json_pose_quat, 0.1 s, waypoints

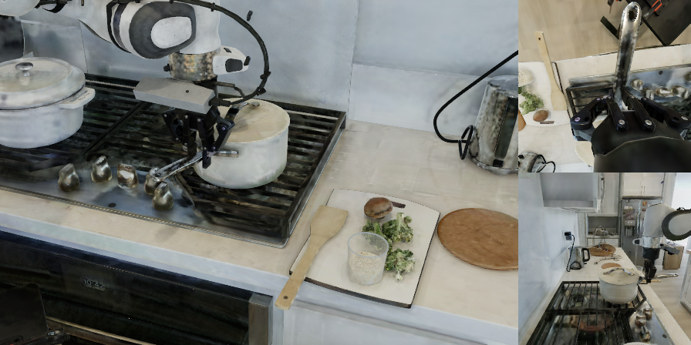R 518 134 144, -2 -3 -100, -62 78 -1, 23. Camera 198 -799 724, 36 77 -53, 90 -43 0
{"arm": {"position": [0.518, 0.134, 0.144], "rotation": [0.014, 0.330, -0.944, 0.010], "gripper": 0.023}}

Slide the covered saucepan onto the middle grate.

{"arm": {"position": [0.537, 0.152, 0.159], "rotation": [0.005, 0.505, -0.863, 0.003], "gripper": 0.000}}
